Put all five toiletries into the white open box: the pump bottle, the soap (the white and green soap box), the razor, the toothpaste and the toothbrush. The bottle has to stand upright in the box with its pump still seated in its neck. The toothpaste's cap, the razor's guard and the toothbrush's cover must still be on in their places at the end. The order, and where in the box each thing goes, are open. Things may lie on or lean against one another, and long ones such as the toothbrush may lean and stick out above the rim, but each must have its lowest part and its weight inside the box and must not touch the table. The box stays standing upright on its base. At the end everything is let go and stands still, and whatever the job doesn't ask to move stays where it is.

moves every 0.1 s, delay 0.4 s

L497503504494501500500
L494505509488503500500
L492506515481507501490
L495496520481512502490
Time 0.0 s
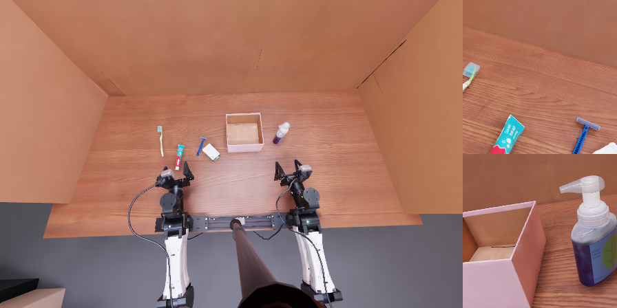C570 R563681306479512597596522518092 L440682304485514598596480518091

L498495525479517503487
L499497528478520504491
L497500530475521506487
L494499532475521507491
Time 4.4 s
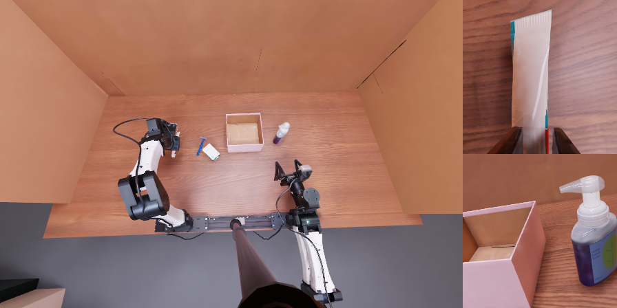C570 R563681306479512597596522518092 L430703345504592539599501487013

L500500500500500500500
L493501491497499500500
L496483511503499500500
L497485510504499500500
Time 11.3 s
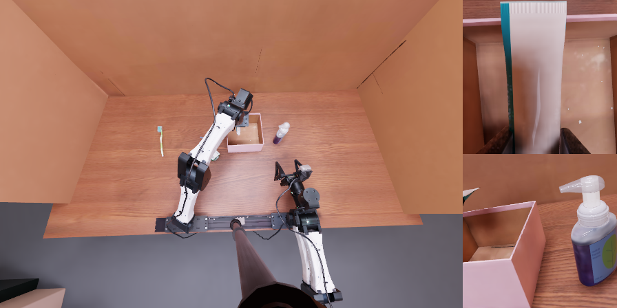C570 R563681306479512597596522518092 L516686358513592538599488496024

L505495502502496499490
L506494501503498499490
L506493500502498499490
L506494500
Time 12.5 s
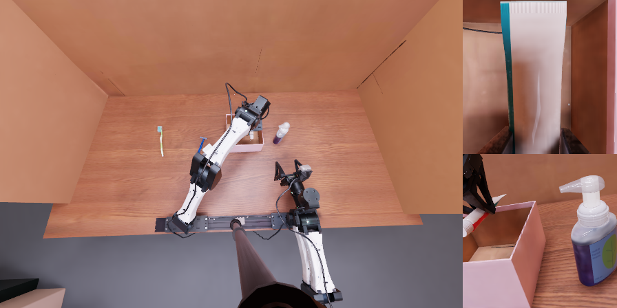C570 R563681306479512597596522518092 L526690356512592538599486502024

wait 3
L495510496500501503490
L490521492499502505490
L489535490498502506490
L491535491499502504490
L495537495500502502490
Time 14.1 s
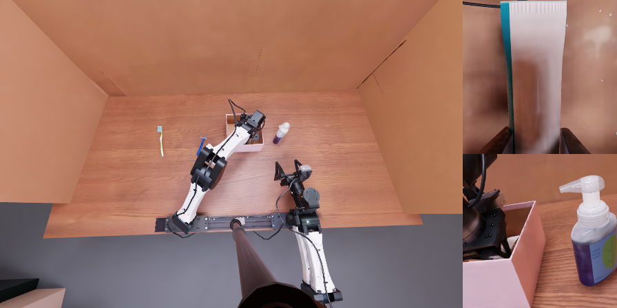C570 R563681306479512597596522518092 L524718356509592538599490502024

L499504498
L499504498
L499504498
L498505497
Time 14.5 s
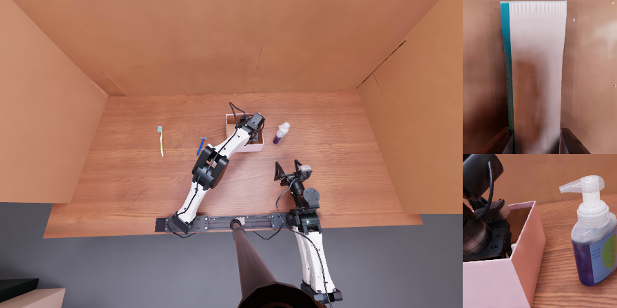C570 R563681306479512597596522518092 L525720357509592538599489502024

L498505497
L498504496
L499502497
L499501498
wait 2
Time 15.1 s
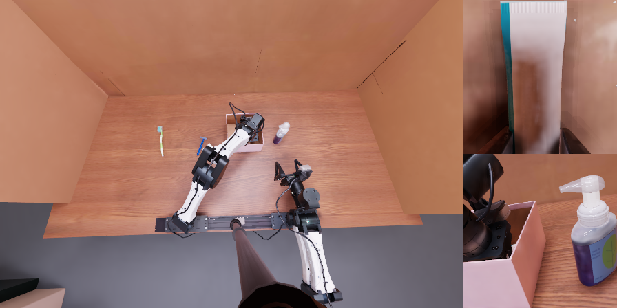C570 R563681306479512597596522518092 L525721357509592538599490502024

hold
L501493502501500499514
L503488504503500498512
L504482505504500497507
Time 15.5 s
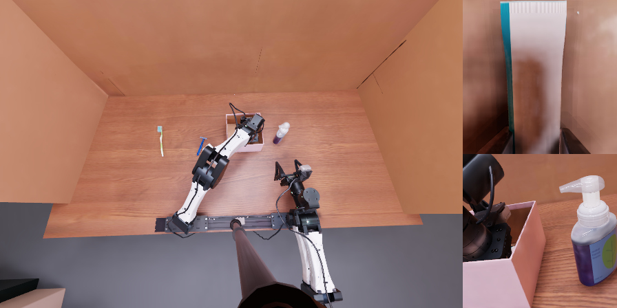C570 R563681306479512597596522518092 L524722356508592538600491501024

L503477507504500497500
L503455508505500496500
L504433510507499495500
L502407511508499493500
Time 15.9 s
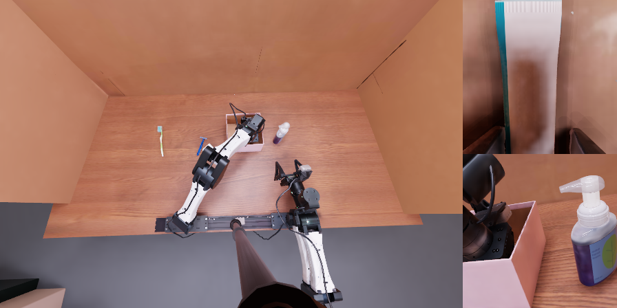C570 R563681306479512597596522518092 L525722356509592538599490501035

L500387512510499492500
L482388509509498493500
L465400506508497494500
L441431501504496497500
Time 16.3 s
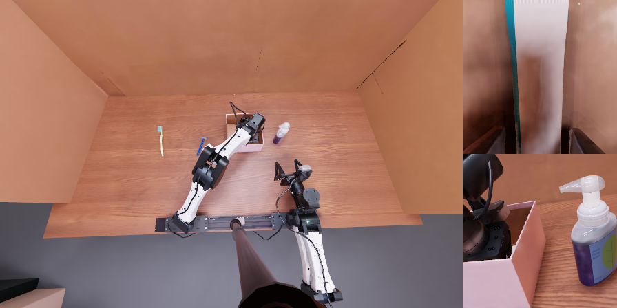C570 R563681306479512597596522518092 L524715355507593535600493501035

L424455500500495499500
L417473497498495500500
L418483496498497500500
L422488496499498499500
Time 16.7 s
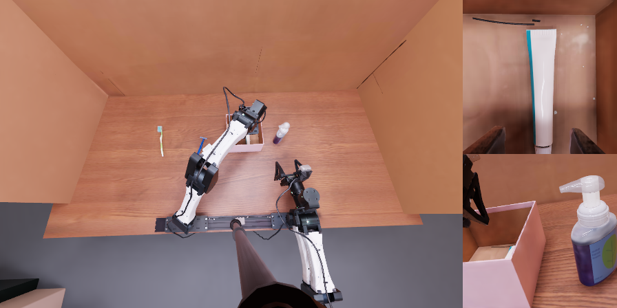C570 R563681306479512597596522518092 L516689354508592539600491502035

L424487498500499498500
L425489498501499498500
L426492499501500499500
L427496498501500499500
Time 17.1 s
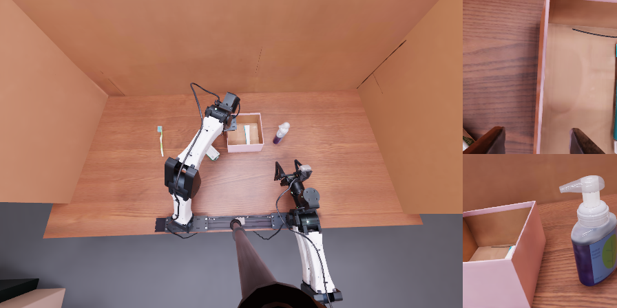C570 R563681306479512597596522518092 L488686353501594535599495510035

L427498499501500499500
L427508498500500499500
L427516498498500499500
L429519497498501499500
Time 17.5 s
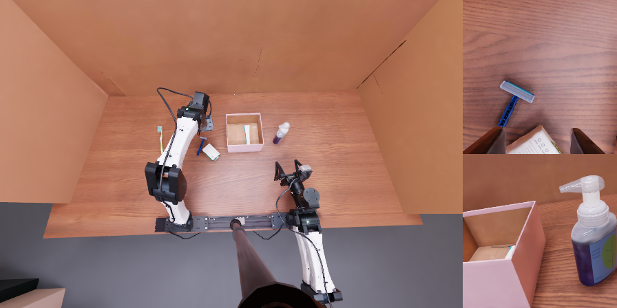C570 R563681306479512597596522518092 L464688353498594533599497515035

L429521499498501498500
L430527501498501498500
L430528504499501499500
L436530505501501499500
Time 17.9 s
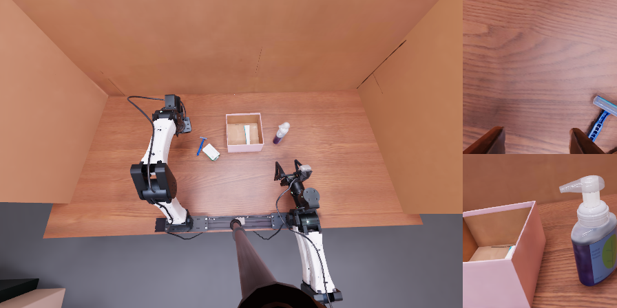C570 R563681306479512597596522518092 L435693352494595531598500520035

L442532506501501499500
L461531504501502498500
L477530503501503498500
L491516504502503498500
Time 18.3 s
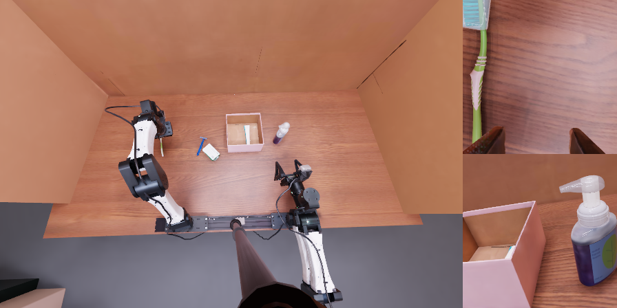C570 R563681306479512597596522518092 L411705350492596526597502523035

L498508500501502497500
L499505499501500496500
L499503500501500496500
L499503499501499496500
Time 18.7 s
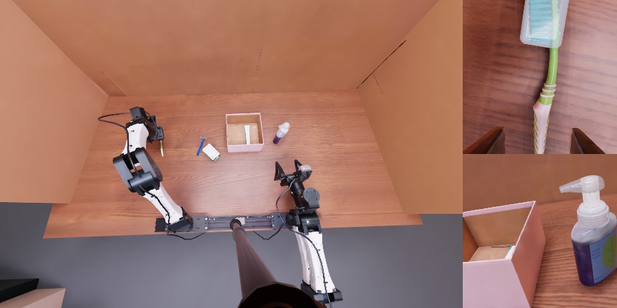C570 R563681306479512597596522518092 L401714351491596526598504522035

L498503499501499496500
L498503499501499497500
L499503499
hold
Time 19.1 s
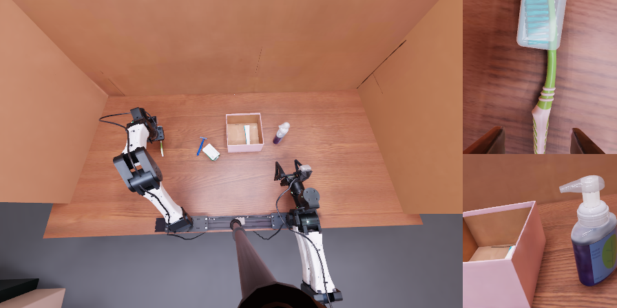C570 R563681306479512597596522518092 L401715351491596527598503521035

hold
hold
hold
hold
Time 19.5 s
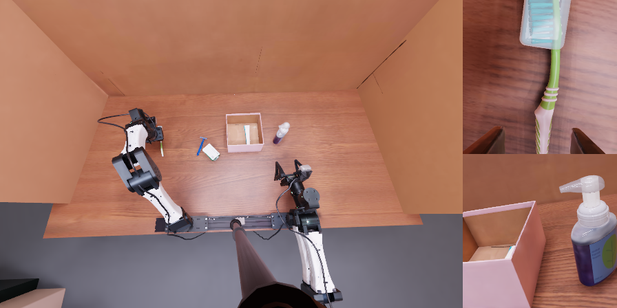C570 R563681306479512597596522518092 L401715351493596527598501521035

L501508502
L503516504499499500500
L504520503
L504519501499498500500
L502514501
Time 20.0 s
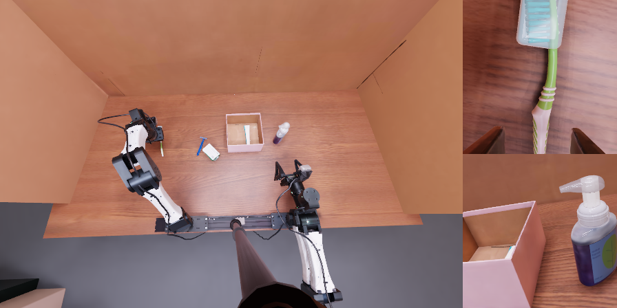C570 R563681306479512597596522518092 L401716351494596528598500521035

L502510501
L502510501499499501492
L502513499498499501492
L503513498498499500488
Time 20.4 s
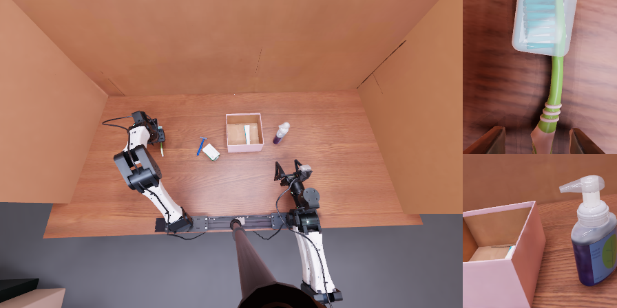C570 R563681306479512597596522518092 L401722352494596528598500522035

L504513497497499500491
L504507497498499500483
L504502499498499500487
L502489503500499501493
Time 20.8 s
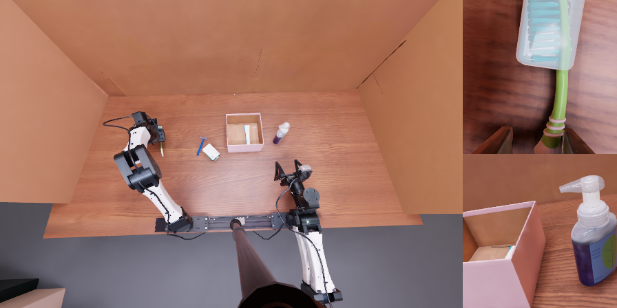C570 R563681306479512597596522518092 L400722353492595530597501523025

L501475508503499502495
L503459513504500502495
L505445519506501503494
L522427531509505504490
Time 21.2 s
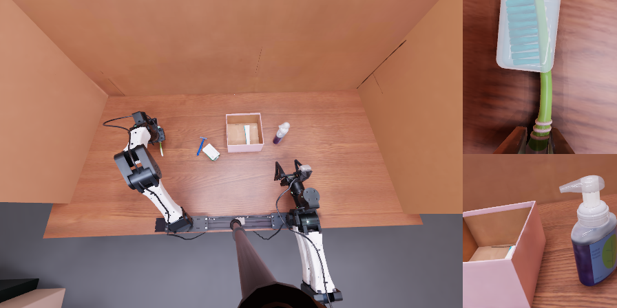C570 R563681306479512597596522518092 L399722354492595531597501523012

L540415539511509504490
L558409539512512503490
L566408536513513503490
L569412528512514501490
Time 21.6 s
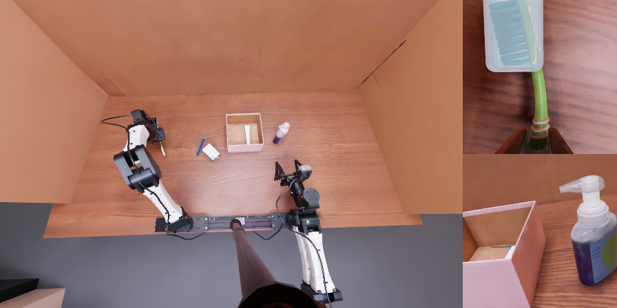C570 R563681306479512597596522518092 L401718353494596527597500522011

L571418522512514500490
L575432518510515499490
L579444514508516499490
L583450510507517498490
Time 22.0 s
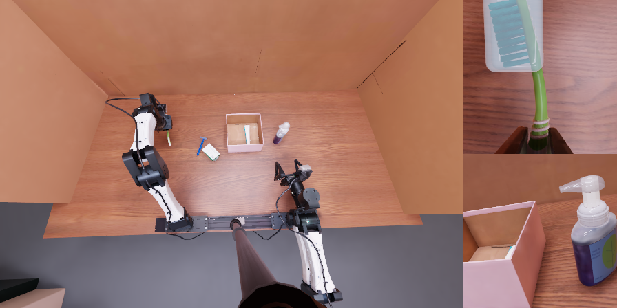C570 R563681306479512597596522518092 L419701362498596529600500508011

L585457506507517498490
L586470501505517497490
L587480497503517497490
L588490494503517497490
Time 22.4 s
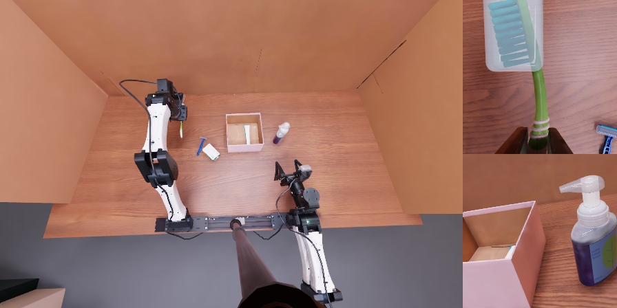C570 R563681306479512597596522518092 L446683367506594533599499487011

L589495494504518497490
L590502493504518496490
L590508493503517496490
L586513489502517496490
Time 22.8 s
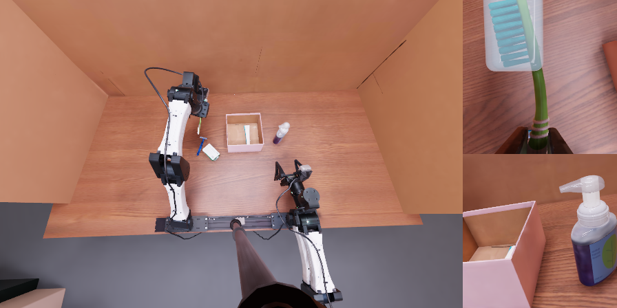C570 R563681306479512597596522518092 L474678367514593533594497467011

L582515486503516496490
L561509484503512496490
L540505482501508497490
L518502485499504499490
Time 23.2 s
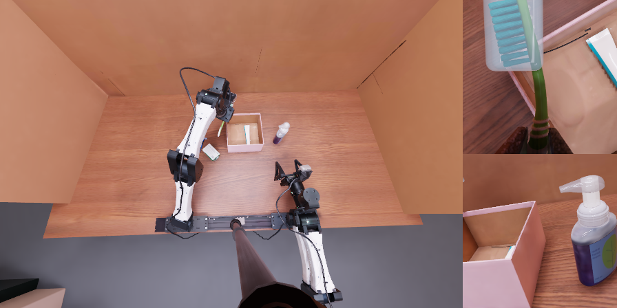C570 R563681306479512597596522518092 L499683364522593530586496450011

L508493492
L506487497503501498490
L507486497503501498490
L506486496
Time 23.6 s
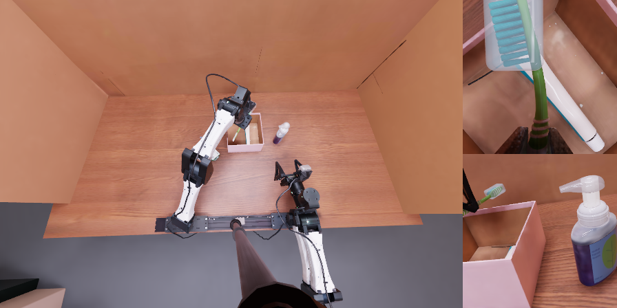C570 R563681306479512597596522518092 L517691360528592526578494438011

L506484496503501498490
L506484496503501498490
L505484497
L503485498
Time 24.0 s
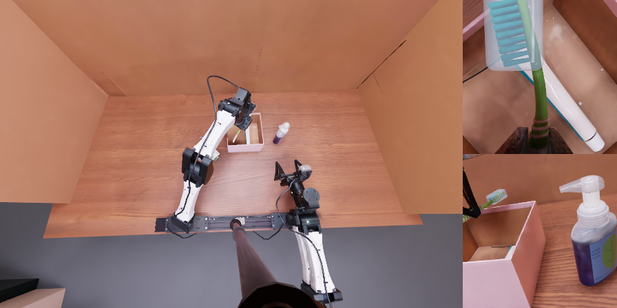C570 R563681306479512597596522518092 L517692360528592526578494438011

L501488500
L500494500
hold
L500503500
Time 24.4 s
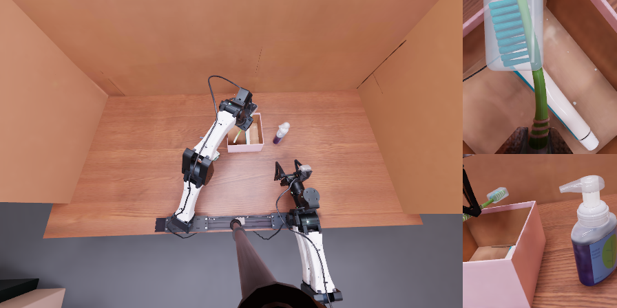C570 R563681306479512597596522518092 L519690359529592527578494437011

L500503500
L500503500
L500503500
L500503500
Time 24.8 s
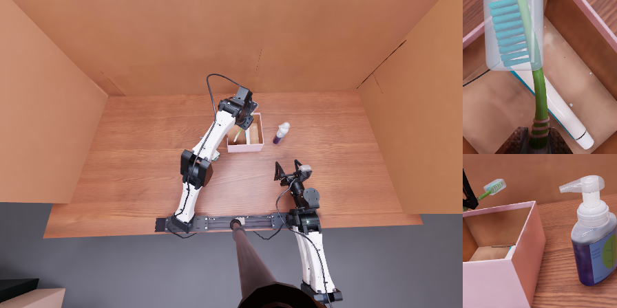C570 R563681306479512597596522518092 L519688359530591528578494437011

L500502500
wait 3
L501516499500506503490
L501529499501512506490
L502542497501514507490
L503548497502513506490
L502558495499509506490
L500564494496505506490
L500560496497503505490
L499563497496502505490
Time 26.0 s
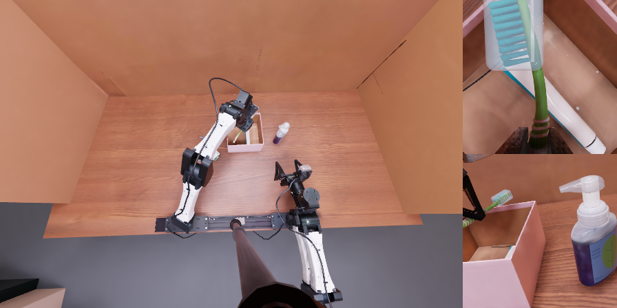C570 R563681306479512597596522518092 L520695359530591528573497432011

L498545498498502504490
L500525502501502502490
L500512502
L499510501
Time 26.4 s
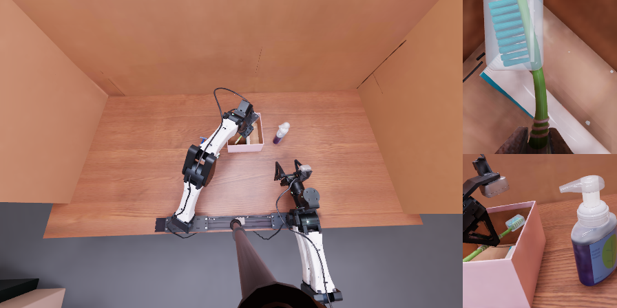C570 R563681306479512597596522518092 L522712359530591528569499428011

L497510499
L498510499
L498510499
L498509499
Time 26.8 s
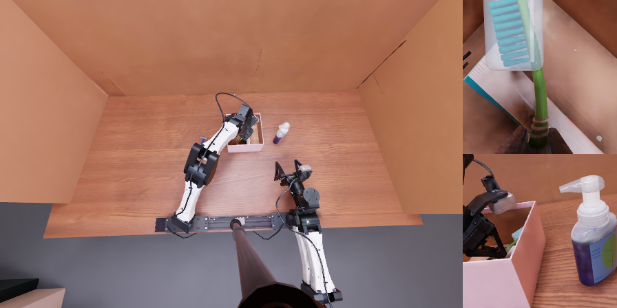C570 R563681306479512597596522518092 L522715360531591529569499428011

L498509500
L498509500
L498508500
L498508500
L499505500
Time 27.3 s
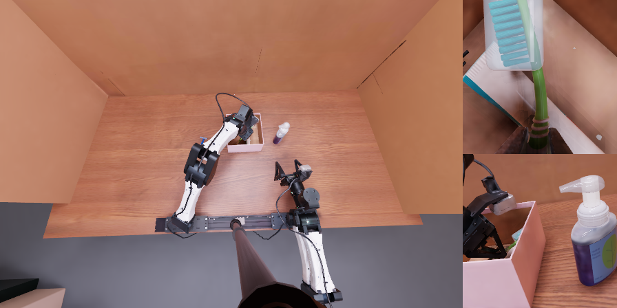C570 R563681306479512597596522518092 L522716359531591528568500427011

L499502500
hold
hold
hold
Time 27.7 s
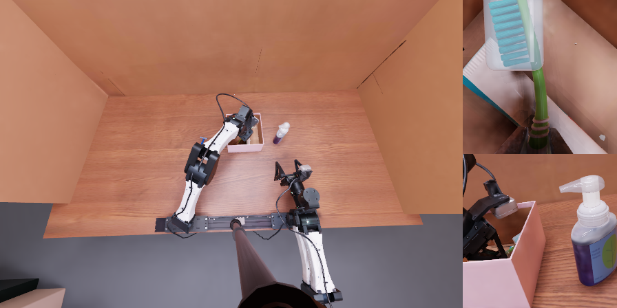C570 R563681306479512597596522518092 L522717359530591527568500427011

L501494502501499499514
L502488504502499498512
L503482505504499497509
L504476507505500497500
L503454507506499496500
L503431506507499496500
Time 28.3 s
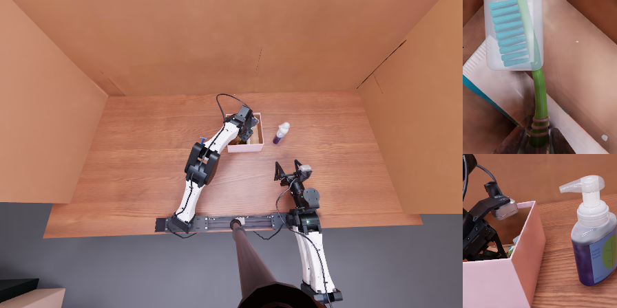C570 R563681306479512597596522518092 L522718359529592527568500427022

L493408501507490495506
L485389497509480494506
L471399489506468495512
L461418484503459496509
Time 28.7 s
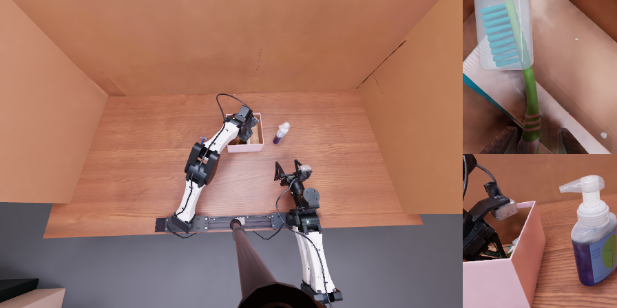C570 R563681306479512597596522518092 L521717358528592526568500427022

L455444481500453497513
L450465478498450498509
L448480479497449498513
L447485479498448497509
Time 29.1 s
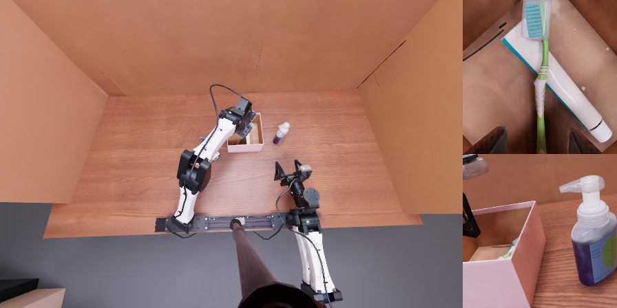C570 R563681306479512597596522518092 L514691353522592532583500444037

L448491479499447497513
L445497480500446497509
L443508480500446497513
L444516479500446497510
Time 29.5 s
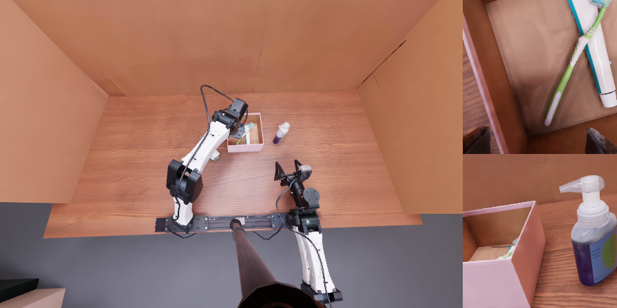C570 R563681306479512597596522518092 L503688345507595532598499479052

L449528481501449496512
L454536484503451496508
L467538492503463497505
L480535499503474498500
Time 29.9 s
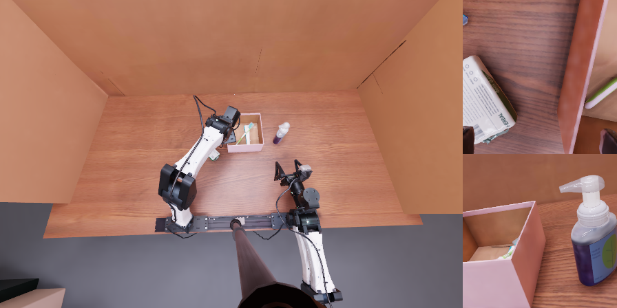C570 R563681306479512597596522518092 L486695335490597523594501534072

L489519504503484499500
L490512500500489501500
L490503500500493501500
L491500501501494501500
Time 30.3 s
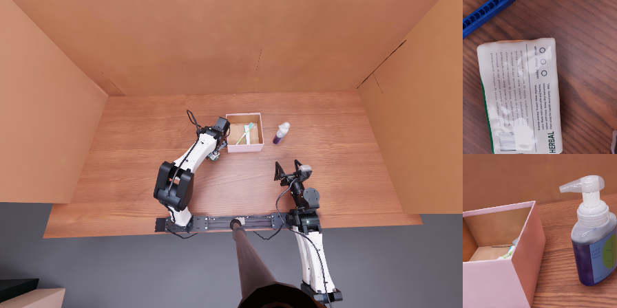C570 R563681306479512597596522518092 L477709332486597521576497565080

L491500501501495501500
L491500501501496501500
L492499501500497501500
L494499500
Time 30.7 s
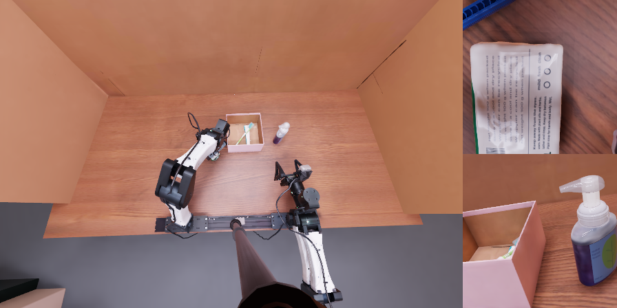C570 R563681306479512597596522518092 L477712332485597519572497569080

L497498500
hold
hold
hold
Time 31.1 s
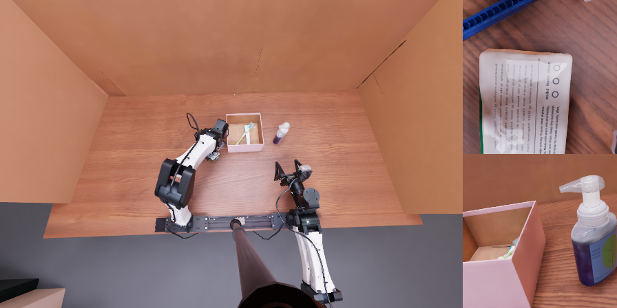C570 R563681306479512597596522518092 L475712332484597519570497572080

L493511499500502501500
L487523498500505502500
L488529497499505502500
L494528498498505502500
L500522500499504501500
L501517499499503501500
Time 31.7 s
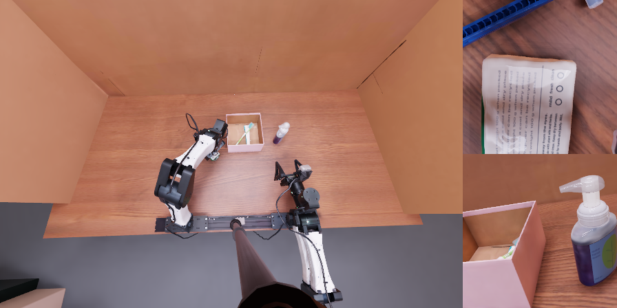C570 R563681306479512597596522518092 L473715332484597520569497572080

L501512499499503501491
L501509500499503501491
L501508499499503501487
L502508498498503500491
